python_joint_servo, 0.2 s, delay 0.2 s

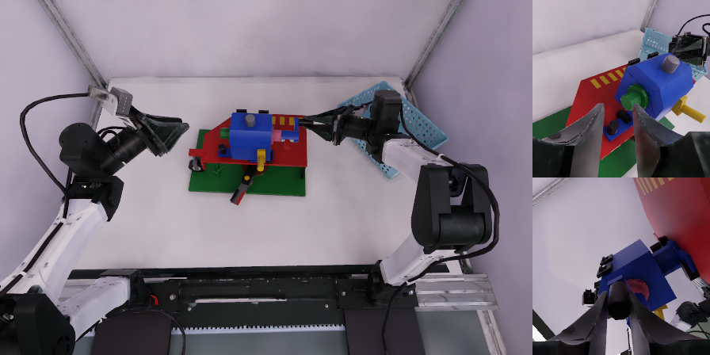R joints 1 99 58 13 -56 92, 405 -142 209, 48 84 -25, -50 2 -87, 18. L joints -2 64 39 28 42 -19, 338 174 296, 72 -70 6, -68 -68 28, 24. Camera -89 -10 837, 47 -2 -88, -2 -100 1
right.servo_j([0.010, 1.727, 1.006, 0.229, -0.985, 1.611])
right.gripper.move(0.018)
left.servo_j([-0.029, 1.112, 0.679, 0.487, 0.737, -0.326])
left.gripper.move(0.024)

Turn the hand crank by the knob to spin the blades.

right.gripper.move(0.000)
left.servo_j([0.243, 1.152, 0.479, 0.961, 1.090, -0.350])
left.gripper.move(0.023)
